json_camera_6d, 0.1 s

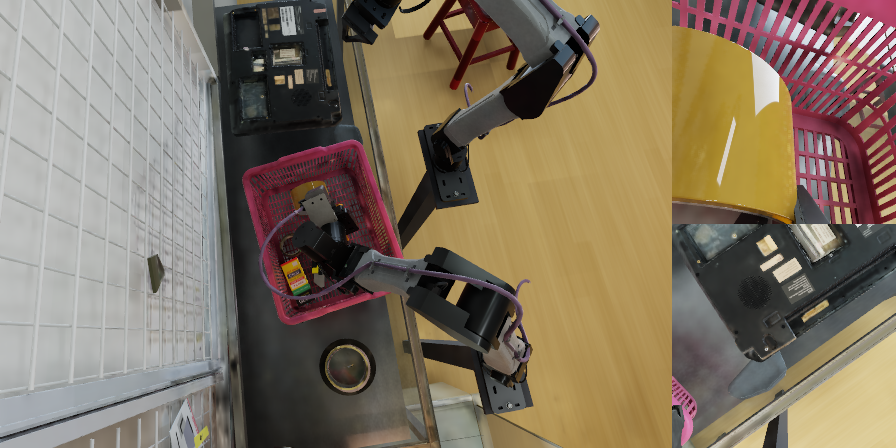R 43 -383 749, -43 3 90, 46 -86 25, 89. L -16 -50 922, -9 -72 69, 89 -37 -27, 7. Camera 928, 0 -27 -96
{"right": {"position": [0.043, -0.383, 0.749], "rotation": [-0.780, -0.517, -0.353, 0.455, -0.856, 0.246], "gripper": 0.089}, "left": {"position": [-0.016, -0.050, 0.922], "rotation": [-0.453, -0.591, -0.667, 0.888, -0.370, -0.274], "gripper": 0.007}}

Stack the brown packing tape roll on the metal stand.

{"right": {"position": [0.043, -0.382, 0.749], "rotation": [-0.781, -0.516, -0.352, 0.454, -0.856, 0.247], "gripper": 0.090}, "left": {"position": [-0.009, -0.044, 0.866], "rotation": [-0.404, -0.652, -0.642, 0.905, -0.390, -0.173], "gripper": 0.000}}
